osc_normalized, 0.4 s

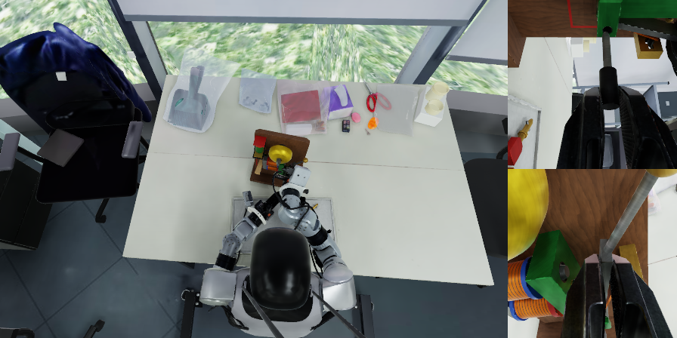R 369 -51 179, 95 -9 -30, -17 -95 -26, 6. L 300 -17 108, 75 -66 2, -2 1 100, 11. Camera -33 51 1038, 41 2 -91, 4 -100 -1

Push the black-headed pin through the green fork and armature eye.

[0.000, 0.000, 0.000, 0.000, 0.000, 0.000, 1.00, 0.052, -0.008, -0.001, 0.000, 0.000, 0.000, 1.00]
